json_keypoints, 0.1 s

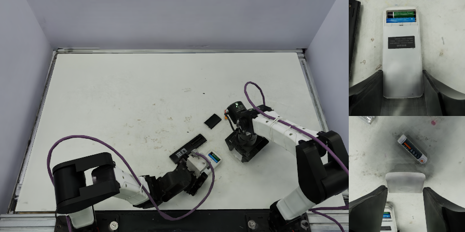R 240 -207 30, 12 -19 -97, -77 -64 3, 50. L 170 -53 19, 58 -67 -47, -75 -66 0, 54. Camera -153 26 947, 51 0 -86, -1 -100 0
{"right": {"points": [225.5, -184.7, 147.2, 267.1, -184.9, 29.3, 213.6, -229.5, 31.1]}, "left": {"points": [99.8, 26.5, 74.8, 142.0, -77.8, 19.0, 197.3, -29.1, 18.7]}}

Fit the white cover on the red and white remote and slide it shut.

{"right": {"points": [229.5, -167.3, 172.4, 265.6, -164.3, 54.4, 221.6, -201.5, 54.0]}, "left": {"points": [95.2, 39.3, 61.7, 146.6, -48.9, -4.5, 177.3, -22.7, -3.3]}}
